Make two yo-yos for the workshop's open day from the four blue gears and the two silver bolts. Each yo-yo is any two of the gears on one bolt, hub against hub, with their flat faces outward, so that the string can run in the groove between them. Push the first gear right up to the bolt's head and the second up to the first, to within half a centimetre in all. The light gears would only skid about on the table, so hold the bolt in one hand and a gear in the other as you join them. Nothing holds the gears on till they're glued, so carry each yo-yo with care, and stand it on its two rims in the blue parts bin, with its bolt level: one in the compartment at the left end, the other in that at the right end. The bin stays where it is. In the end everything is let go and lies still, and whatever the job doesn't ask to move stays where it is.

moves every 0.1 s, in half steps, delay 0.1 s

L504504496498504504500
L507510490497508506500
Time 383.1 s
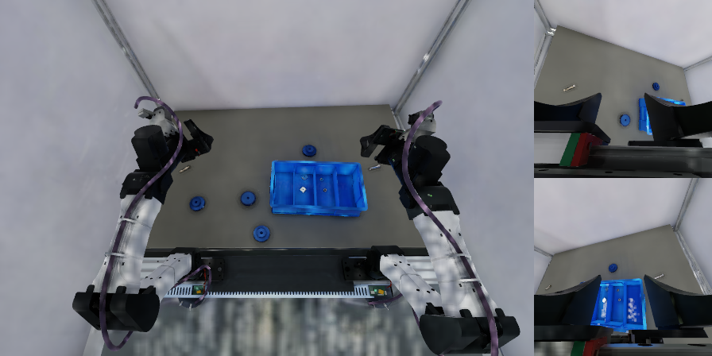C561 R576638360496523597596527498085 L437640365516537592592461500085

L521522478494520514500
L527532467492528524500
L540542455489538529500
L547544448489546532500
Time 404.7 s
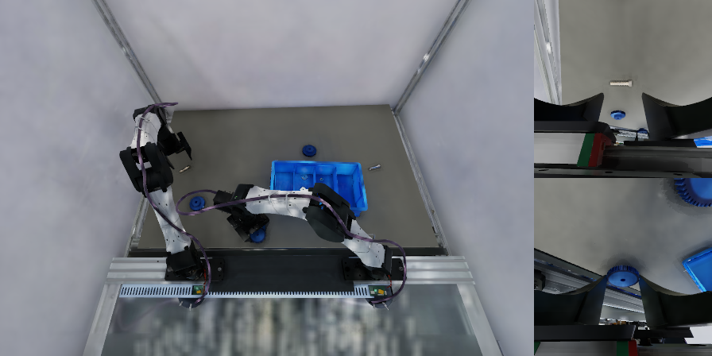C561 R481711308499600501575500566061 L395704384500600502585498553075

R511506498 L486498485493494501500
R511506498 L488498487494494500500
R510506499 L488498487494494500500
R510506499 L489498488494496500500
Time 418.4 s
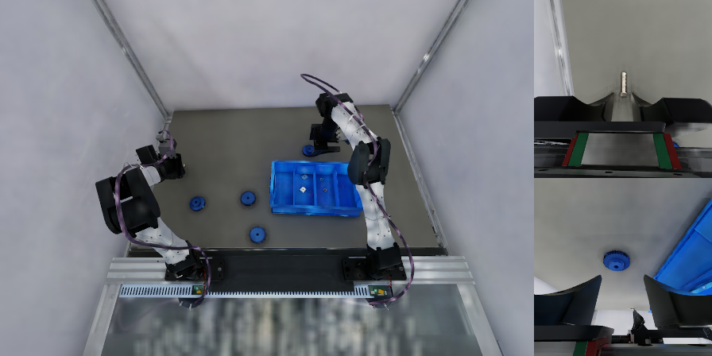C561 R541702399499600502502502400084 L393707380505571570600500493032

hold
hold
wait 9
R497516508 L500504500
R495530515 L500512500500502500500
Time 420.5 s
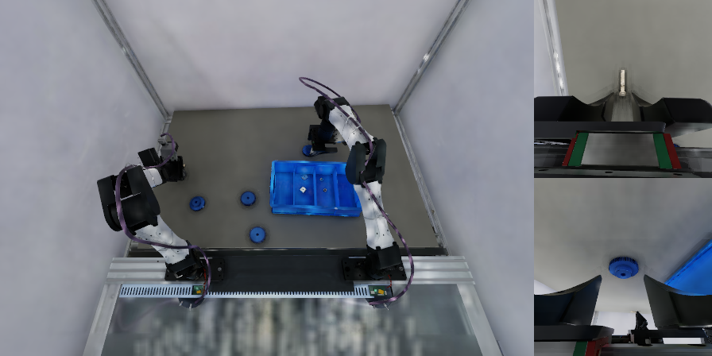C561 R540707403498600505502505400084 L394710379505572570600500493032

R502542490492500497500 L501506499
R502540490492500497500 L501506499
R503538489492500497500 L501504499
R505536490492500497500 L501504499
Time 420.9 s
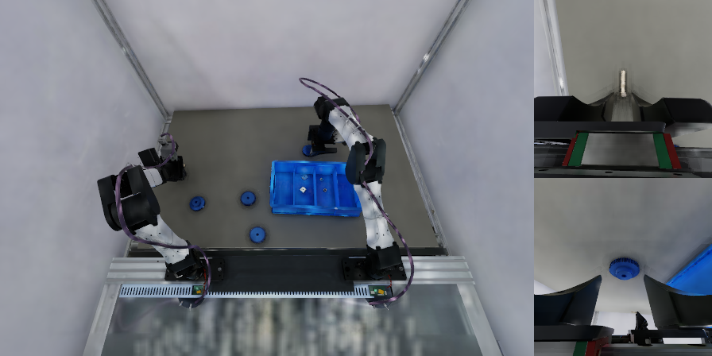C561 R540709403498600505502505400084 L393710379505571570600500493032

R503526492493500498460 L502504496499502499468
R500512497497500500460 L502504496499502499468
R500498500500500500460 L499504496497502500480
R500496503503500500460 L499504496497500500489
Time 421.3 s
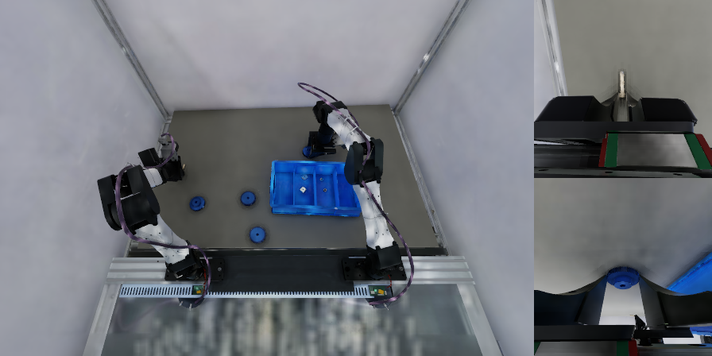C561 R541713401499600501502501400061 L394710380506571570600500491012

R500496503503500500460 L499504496497500500489
R500496503503500500460 L499504496497498500489
R500496503 L499504496
R500496503 L499504496
R500496503 L499504496
R500496503 L499504496
R501482499 L499490496
R503468494 L500474497
R502436485504496502490 L510450493500504497490
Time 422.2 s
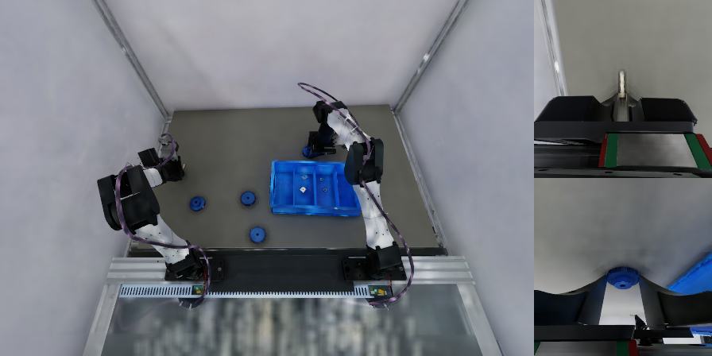C561 R541713401499600501502501400061 L394710380506571570600500491012

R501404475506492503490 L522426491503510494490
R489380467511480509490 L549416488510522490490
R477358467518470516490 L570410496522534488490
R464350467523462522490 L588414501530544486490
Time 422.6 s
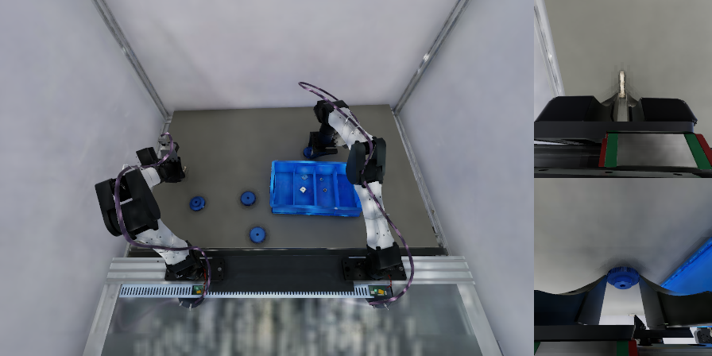C561 R541709398499600500506500400061 L397707376511573567599496488012

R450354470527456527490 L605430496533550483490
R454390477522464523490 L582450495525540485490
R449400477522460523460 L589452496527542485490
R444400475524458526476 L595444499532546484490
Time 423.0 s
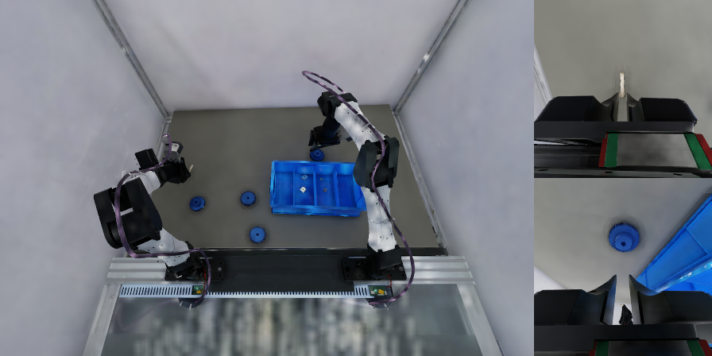C561 R538695394491599506522508403022 L407702374527567569596490472012

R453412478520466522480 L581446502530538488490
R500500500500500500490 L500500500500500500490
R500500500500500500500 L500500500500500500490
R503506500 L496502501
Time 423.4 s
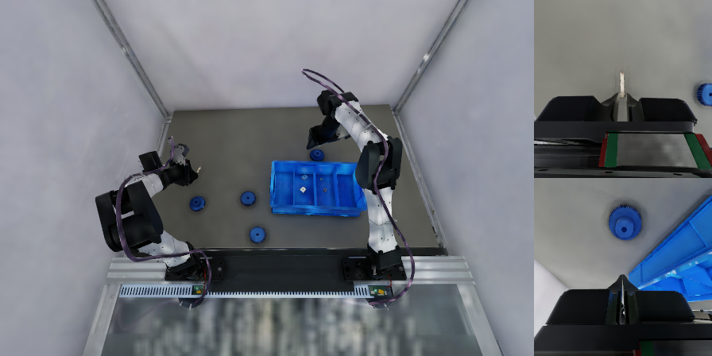C561 R535693391486599507532511406000 L415702371538563567591485462012

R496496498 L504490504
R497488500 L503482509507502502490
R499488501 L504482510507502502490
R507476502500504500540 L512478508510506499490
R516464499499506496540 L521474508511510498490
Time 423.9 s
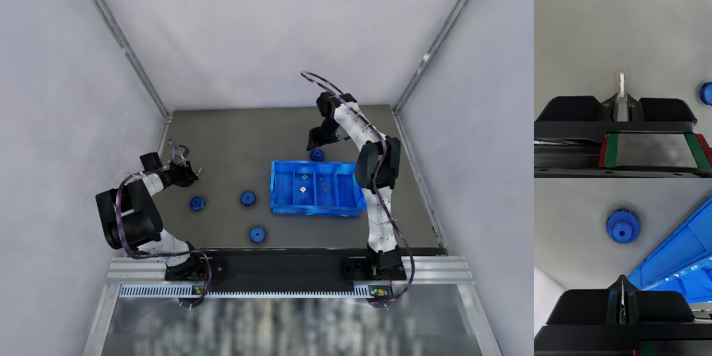C561 R536694391487599506532510406004 L414704370538565566592484463012

R541460497495514488540 L544466503519520494490
R565462494491520481540 L567456498525530488490
R572504496487524480540 L585446495530540486490
R572544501484524480528 L595436499536546483490
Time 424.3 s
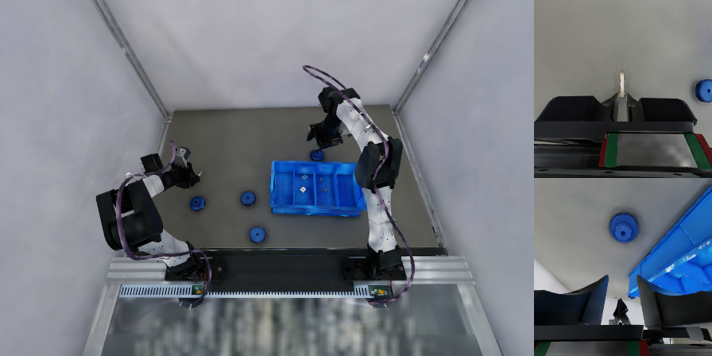C561 R539689392491599507529509405067 L418703369543563565589481459012

R552554501485518484507 L579438506536540486490
R530554505489512488500 L582438503536540483490
R512544510493508493500 L589436499538542482490
R507524510497506497500 L602430495540548479490
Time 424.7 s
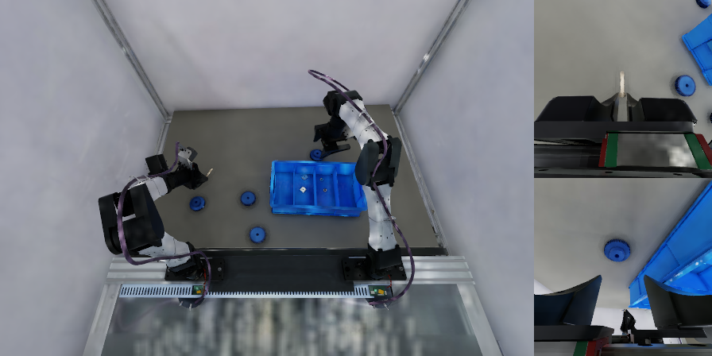C561 R547697393499600500522501403083 L428699368557553562580480444012

R505510509 L608426493543552479490
R504494510503506500500 L606424491543552479490
R502484511506506500500 L605426490543552479490
R502484511506506500500 L605426487543552476490
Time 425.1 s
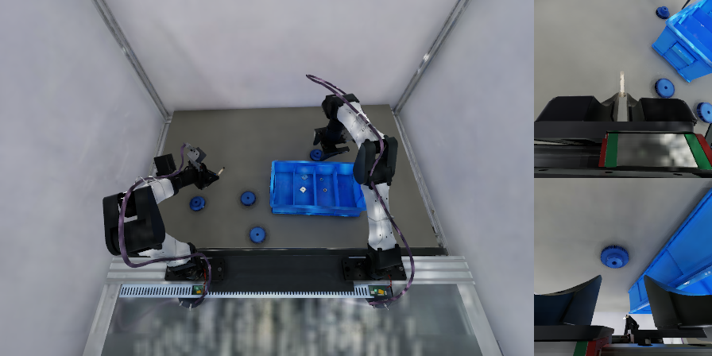C561 R547701392500600497522497402083 L443694367573540555565481427012

R502484511506504500500 L604426486543552476490
R504484510506504500500 L600428484541550476490
R503486509 L591434481535548476490
R504492504 L576446482528540480490
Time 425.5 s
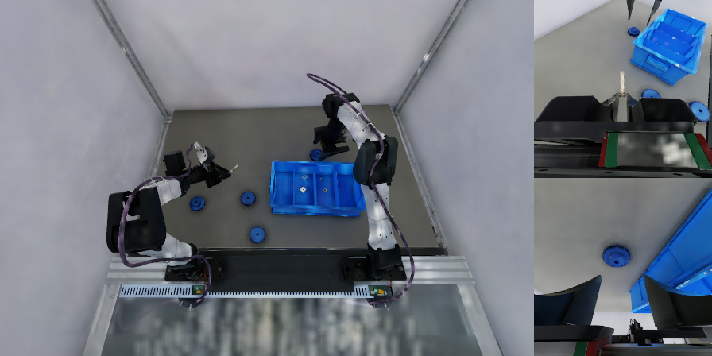C561 R547701393500600499521498402083 L457686366587525543546490412012

R503492503 L564458481522534482490
R501492501 L554464482519530485490
R501492501 L549466482516526485490
R499492501 L542470483515524486490
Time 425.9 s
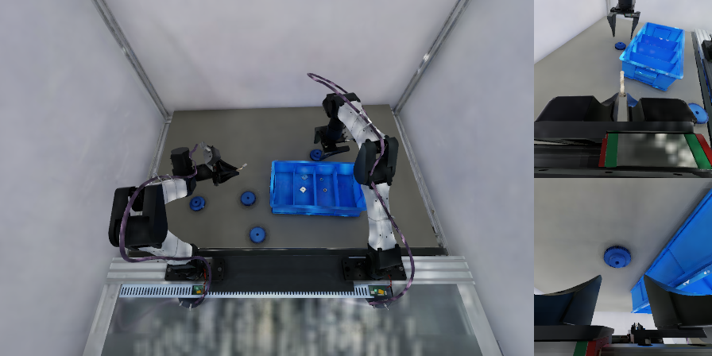C561 R548700394501600499519499402083 L465682365593516532534495406012

R499492501 L536472483512520489490
R500494500 L532474484510518490490
R500496497 L529476484509518492490
L529480484509518492490
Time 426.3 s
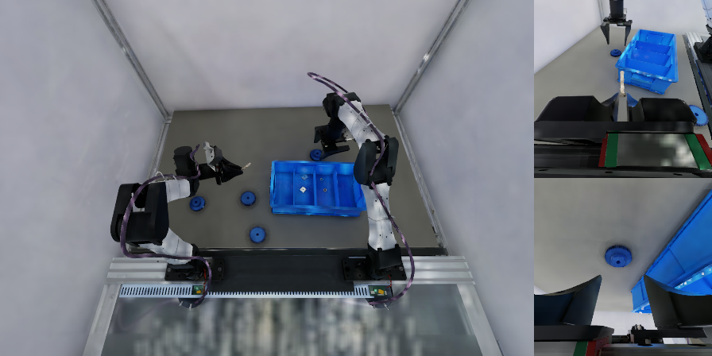C561 R548700394500600500519499402083 L469679364595511527528498404012

L530482483509518492490
L526482484509516495490
L522482485507512496490
L515484486504510496490
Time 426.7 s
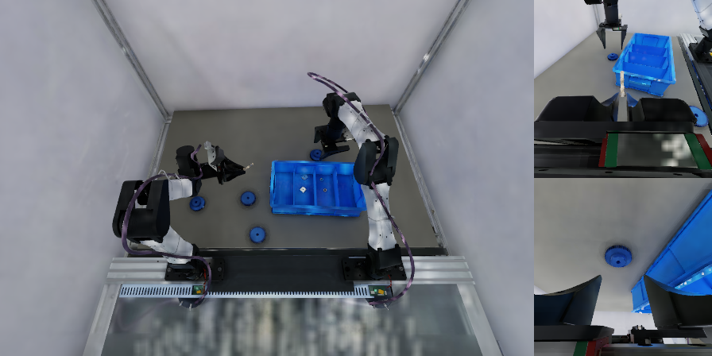C561 R548700394500600500519499402083 L472678364597509524524500403012

L513486488504510496490
L513486488504510496490
L512488486504508496490
L509490489503508497490
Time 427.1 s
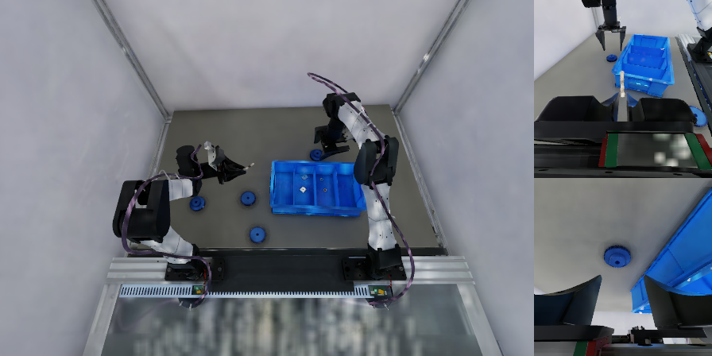C561 R548700393500600499519499402083 L473677363597508522522501402012

L506494492
L503496497
hold
hold
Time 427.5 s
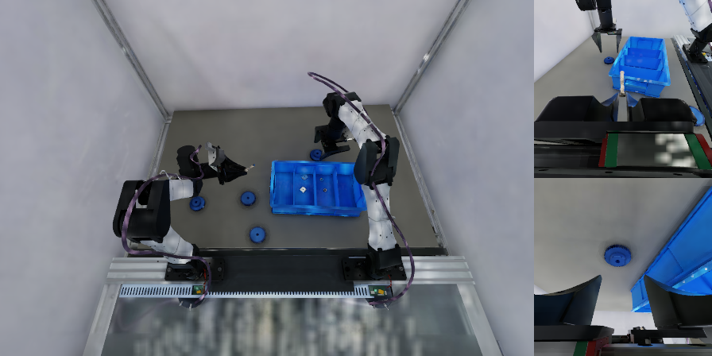C561 R548699394500600500519500402083 L474677362598507519519501402012

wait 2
R500512506
R500524511
R499542517
R499560523
R501572518
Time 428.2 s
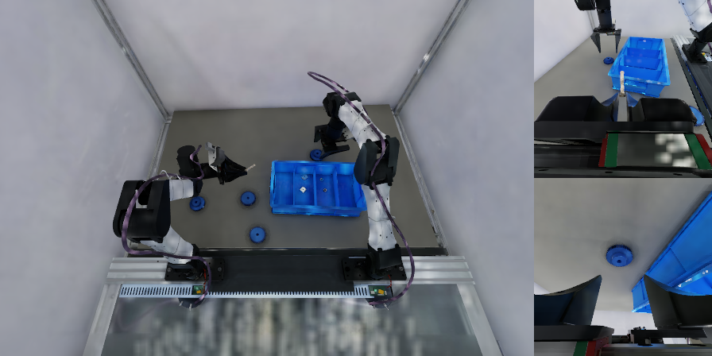C561 R547699395500600502519502402083 L474677362598507519519501402012

R502586511493500498500
R504588504490500498500
R503586500490498498500
R501572499490498498500
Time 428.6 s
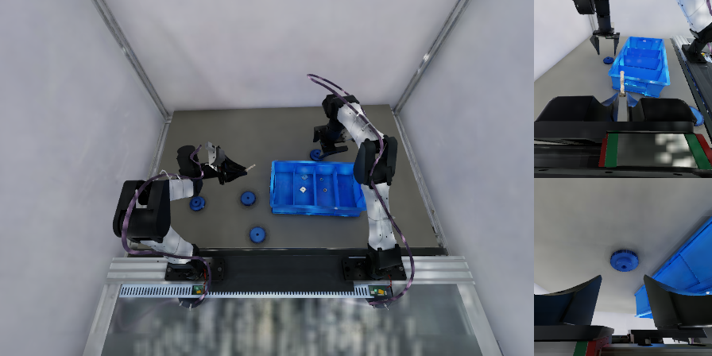C561 R547704397500600503519503402083 L474677362598507519519501402012

R503560497493498498500
R503552497493498498500
R503550494490498498500
R502542496493498498500
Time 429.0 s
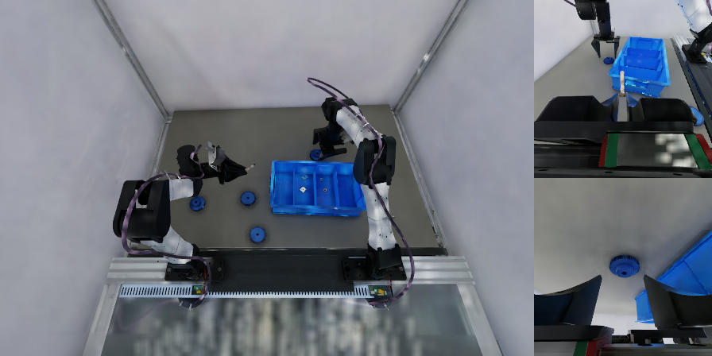C561 R547707397500600503519503402083 L474677362598507519519501402012

R502540496493500498500
R503536497493500498500
R502530496493500498500
R502518496496500498460
